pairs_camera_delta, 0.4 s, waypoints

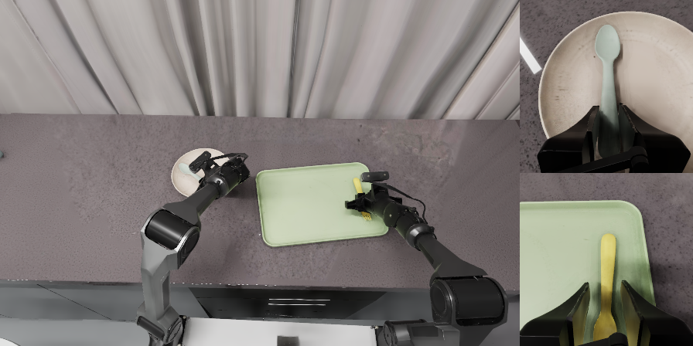R 318 74 975, -8 -14 99, 99 -8 7, 33. L -168 35 1009, -49 18 85, 65 -58 49, 21. Camera 878, 0 -56 -83

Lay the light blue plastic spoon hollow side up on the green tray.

R: position x=-1 y=-18 z=-23 rotation rx=+1.0 ry=+0.0 rz=+0.1 grip=+1 | L: position x=+0 y=-20 z=-31 rotation rx=+0.6 ry=+3.7 rz=+5.0 grip=-4
